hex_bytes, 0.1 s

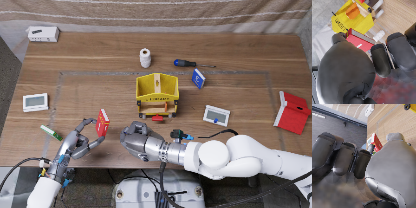R -67 728 260, -25 51 82, 96 21 16, 36, tips -37 -143 234, -33 -184 234, -14 -149 134, 6 -152 126, 27 -156 120. L -210 849 282, 90 24 36, -43 33 84, 66, tips -50 131 235, -52 208 234, -9 137 133, 10 139 129, 36 142 125. Camera 1037, 0 90 43, 100 0 0

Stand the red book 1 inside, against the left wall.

80080080080080080097A8008008008008008008008008008008008008008008007DD7E284782A7DE80CC2B800800800800800800800800800800800800800800800
